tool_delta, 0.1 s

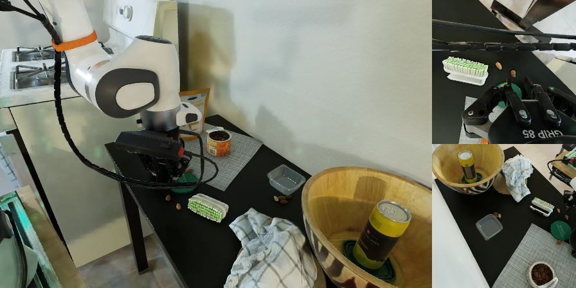R -109 436 499, 0 100 -1, -96 0 28, 34. Camera 502, 2 54 84, 100 -5 0

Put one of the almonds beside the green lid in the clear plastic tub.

R500498511500498499499
